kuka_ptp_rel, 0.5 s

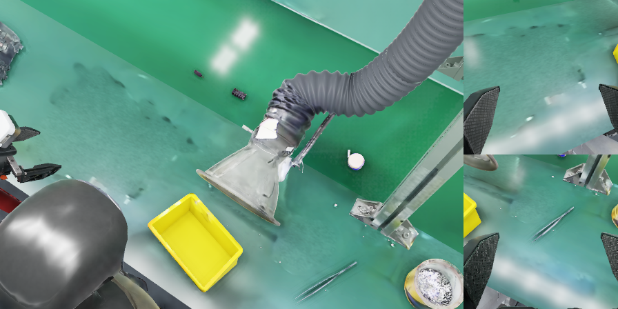R joints 25 -40 -72 -47 33 69 68, 169 -272 181, 76 32 -57, 40 -92 1, 82. L joints 22 39 72 -47 -20 72 -79, 163 278 164, 75 -32 -58, -35 -93 7, 82. Camera 14 -213 964, 36 24 -90, 55 -83 0

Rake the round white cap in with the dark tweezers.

R: PTP_REL {A1 -0.77, A2 1.88, A3 6.15, A4 1.00, A5 -1.03, A6 -3.50, A7 -7.25}
